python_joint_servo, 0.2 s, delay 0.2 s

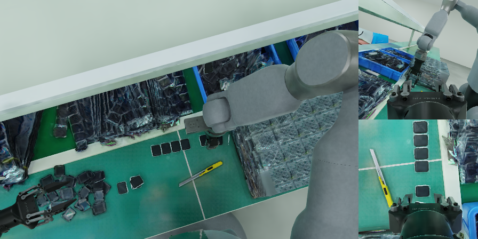R joints -135 -76 54 109 83 -25 -6, 356 -131 38, 2 6 -100, 100 -2 2, 50. L joints 151 -25 -83 -107 -71 -7 75, 249 261 283, 23 -96 -16, -91 -27 32, 51. Camera 145 5 1157, 25 -5 -97, -21 -98 0
right.servo_j([-2.362, -1.320, 0.949, 1.903, 1.443, -0.429, -0.109])
right.gripper.move(0.050)
left.servo_j([2.628, -0.436, -1.442, -1.863, -1.239, -0.131, 1.304])
left.gripper.move(0.051)

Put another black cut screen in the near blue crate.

right.servo_j([-2.380, -1.316, 0.948, 1.879, 1.430, -0.417, -0.139])
right.gripper.move(0.051)
left.gripper.move(0.052)
